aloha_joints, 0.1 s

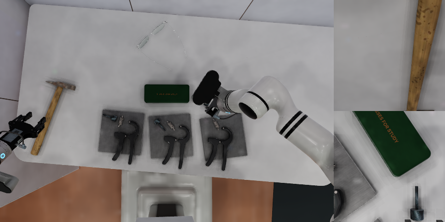R joints 58 89 -146 -63 79 60 -14, 376 -159 49, 7 12 -99, 83 -56 0, 35. L joints 11 -78 100 75 80 37 58, 332 421 89, 60 -23 -77, 36 93 0, 42. Camera 303 -5 868, 6 0 -100, -2 -100 0
[0.200, -1.369, 1.754, 1.312, 1.404, 0.653, 1.016, 0.68, 1.011, 1.550, -2.552, -1.098, 1.378, 1.039, -0.247, 0.56]

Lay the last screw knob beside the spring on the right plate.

[0.200, -1.369, 1.754, 1.312, 1.404, 0.653, 1.016, 0.69, 1.020, 1.629, -2.558, -0.984, 1.373, 1.004, -0.296, 0.58]
